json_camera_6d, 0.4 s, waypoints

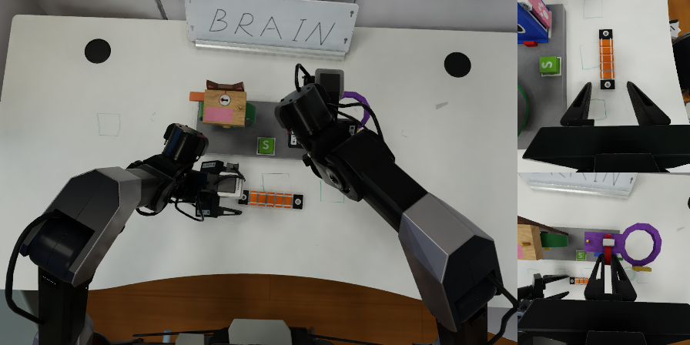R 105 -90 800, 3 -38 92, 100 6 -1, 15. L -44 46 915, 70 19 69, -10 98 -18, 65. Camera 951, 0 -17 -99
{"right": {"position": [0.105, -0.090, 0.800], "rotation": [0.049, -0.923, -0.383, 0.998, 0.058, -0.012], "gripper": 0.015}, "left": {"position": [-0.044, 0.046, 0.915], "rotation": [0.712, -0.055, -0.700, -0.097, 0.980, -0.176], "gripper": 0.065}}

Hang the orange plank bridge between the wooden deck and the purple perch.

{"right": {"position": [0.105, -0.091, 0.800], "rotation": [0.052, -0.921, -0.385, 0.998, 0.061, -0.011], "gripper": 0.030}, "left": {"position": [-0.043, 0.046, 0.915], "rotation": [0.710, -0.060, -0.701, -0.089, 0.981, -0.175], "gripper": 0.065}}
